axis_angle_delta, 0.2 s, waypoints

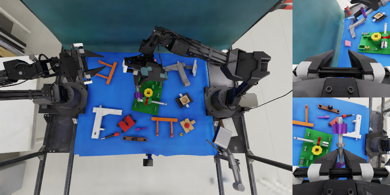R 22 43 302, -48 32 -82, -2 93 37, 10. L 104 194 318, 37 -85 -38, -84 -13 -52, 35. Camera -147 15 801, 21 -2 -98, 2 -100 2

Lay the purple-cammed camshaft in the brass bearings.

right position: -3.0 -2.8 3.7; rotation: 0.48 0.14 0.87 11.3; gripper: 0.0
left position: 5.6 -0.4 1.6; rotation: 0.06 -1.00 0.03 24.8; gripper: 3.4
